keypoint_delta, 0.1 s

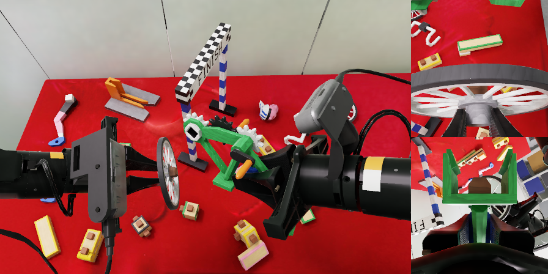R 43 348 155, -79 53 32, -53 -31 -79, 24. L -91 404 182, 76 61 22, 13 18 -97, 16. Camera 693, -3 85 52, 100 4 0

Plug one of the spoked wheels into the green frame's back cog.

R500500500487492481512507519 L503500488501492515508496483
